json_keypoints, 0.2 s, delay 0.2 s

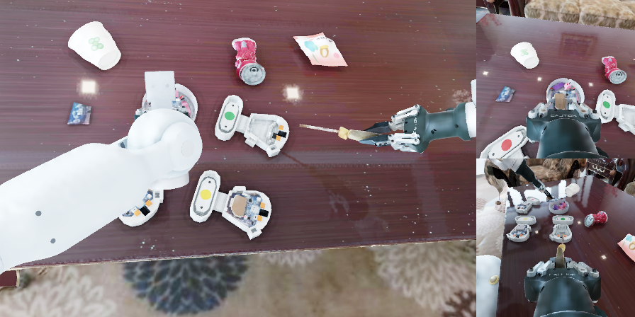R 551 -244 111, 20 69 -69, 95 -30 -3, 20. L 628 156 75, 64 -3 -77, 5 -100 8, 25. Camera 156 200 866, 41 -21 -89, -10 -98 19
{"right": {"points": [527.7, -327.0, 193.8, 532.2, -237.8, 111.2, 570.2, -249.7, 110.1]}, "left": {"points": [551.4, 159.8, 167.4, 628.7, 133.5, 76.6, 626.6, 178.1, 73.0]}}

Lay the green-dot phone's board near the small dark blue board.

{"right": {"points": [527.8, -327.0, 193.8, 541.8, -240.8, 110.9, 560.9, -246.8, 110.4]}, "left": {"points": [552.7, 204.6, 143.6, 630.5, 204.0, 51.7, 627.4, 223.7, 51.1]}}
